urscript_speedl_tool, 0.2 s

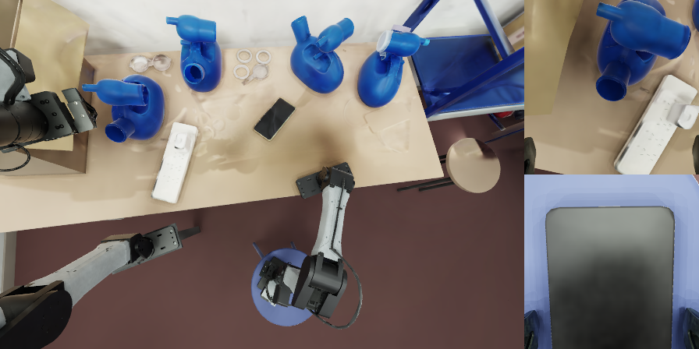R 133 1001 -271, -17 94 -28, -85 0 52, 93. L -342 405 178, -16 88 46, 94 -1 34, 98. Camera 728, 9 98 19, 100 -9 0

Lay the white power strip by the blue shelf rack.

speedl(in_tool([0.081, 0.034, -0.107, -0.10, -0.06, 0.20]), a=5) # right
rq_move(10) # right
speedl(in_tool([0.000, 0.000, 0.000, 0.00, 0.00, 0.00]), a=5) # left
rq_move(0) # left
